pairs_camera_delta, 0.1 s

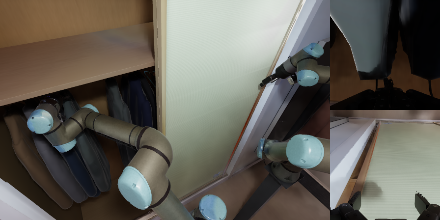R 612 -161 1113, -23 36 91, -88 33 -35, 87. L -525 -85 903, -30 -43 85, -95 22 -22, 0. Camera 2063, 0 -73 -69

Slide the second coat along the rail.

R: grip=+1 | L: position x=+16 y=-7 z=+4 rotation rx=+0.7 ry=-0.1 rz=+0.0 grip=-1
